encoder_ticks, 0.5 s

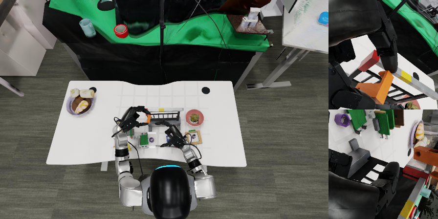R joints -5 -9 19 -2 -7 4 6, 278 27 161, -8 97 -22, 95 15 29, 103, tips -12 26 125, -9 147 124, -44 50 62. L joints -30 19 6 1 16 19 -42, 344 76 246, -16 -87 -47, -90 32 -29, 42, tips -16 -61 127, -16 -114 126, -52 -47 58. Camera 1 3 1077, 42 -2 -91, -8 -100 -2
1993,1941,2269,2020,1963,2090,2118,103,-12,26,125,-9,147,124,-44,50,62,1709,2266,2117,2057,2225,2266,1574,42,-16,-61,127,-16,-114,126,-52,-47,58

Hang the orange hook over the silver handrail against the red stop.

1993,1941,2269,2020,1963,2090,2118,103,-12,26,125,-9,147,124,-44,50,62,1661,2214,2157,2128,2201,2326,1628,28,-16,-61,127,-17,-115,126,-52,-47,58
